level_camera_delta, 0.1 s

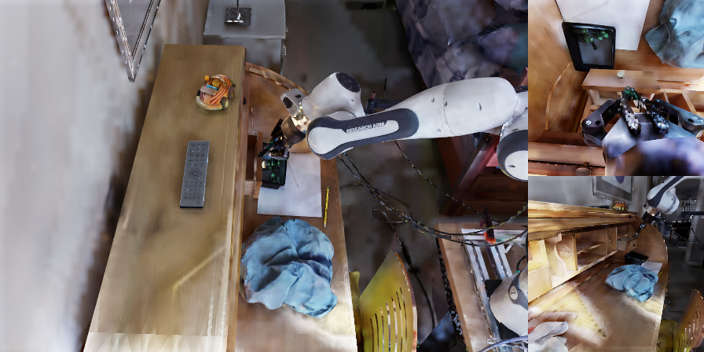R 21 949 836, -54 84 8, -1 9 -100, 19. Camera 1209, 1 79 62, 100 -1 0

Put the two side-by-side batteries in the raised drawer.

R464493496499500500481
